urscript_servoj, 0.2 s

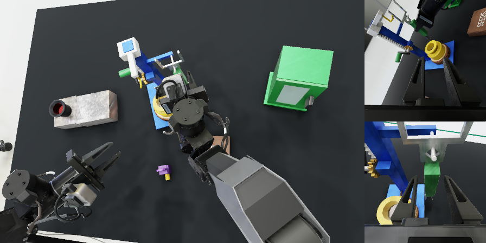R joints 40 113 -73 -49 -24 -11, 513 -40 145, 91 28 -31, 29 -96 0, 39. L joints -39 80 -20 -64 -6 64, 323 103 187, 67 -69 -26, -63 -35 -70, 26. Camera 302 -190 703, 17 24 -96, 5 -97 -23
servoj([0.6922, 1.9806, -1.2695, -0.8504, -0.4171, -0.1841]) # right
rq_move(150) # right
servoj([-0.6765, 1.3944, -0.3556, -1.1198, -0.1054, 1.1163]) # left
rq_move(184) # left

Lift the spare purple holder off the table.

servoj([0.7148, 1.9309, -1.1868, -0.8869, -0.4395, -0.1880]) # right
rq_move(147) # right
servoj([-0.6723, 1.4279, -0.3707, -1.0922, -0.1319, 0.8454]) # left
rq_move(185) # left
